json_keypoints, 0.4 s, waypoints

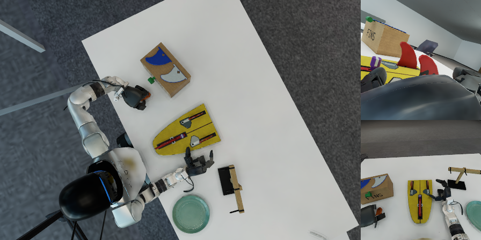R 340 -57 75, 40 89 21, 81 -45 37, 96, tips -31 27 119, -31 140 121, -53 48 55. L 188 280 11, 25 3 -97, 9 -100 0, 22, tips 24 67 121, 28 106 118, 58 47 55. Camera 298 64 1049, 2 4 -100, 92 -40 0
{"right": {"points": [292.7, -164.2, 49.3, 293.2, -31.0, 53.5, 387.3, -83.2, 96.7], "thumb": [-31.2, 27.3, 119.3], "index": [-30.9, 139.5, 121.0], "middle": [-53.4, 47.6, 54.8]}, "left": {"points": [158.4, 276.6, 127.2, 190.1, 258.7, 10.9, 186.4, 300.8, 11.1], "thumb": [23.7, 66.7, 120.6], "index": [28.3, 106.3, 118.0], "middle": [58.0, 47.0, 55.3]}}

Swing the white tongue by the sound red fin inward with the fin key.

{"right": {"points": [302.6, -176.3, 123.5, 293.0, -45.3, 119.9, 381.1, -81.2, 168.9], "thumb": [-30.7, 29.4, 119.9], "index": [-30.7, 138.3, 121.3]}, "left": {"points": [158.5, 275.1, 171.4, 190.1, 268.2, 55.4, 188.4, 288.1, 55.5]}}
